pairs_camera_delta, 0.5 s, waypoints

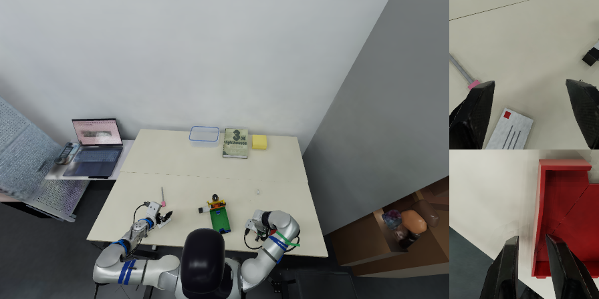R 201 441 925, 24 70 67, 51 -68 53, 20. L -292 299 925, 39 -23 89, 89 35 -30, 59. Camera 1021, -2 -62 -79

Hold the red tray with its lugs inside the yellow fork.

R: position x=+2 y=-1 z=+1 rotation rx=+0.5 ry=+0.4 rz=+0.1 grip=-1 | L: position x=+0 y=+0 z=+0 grip=+1
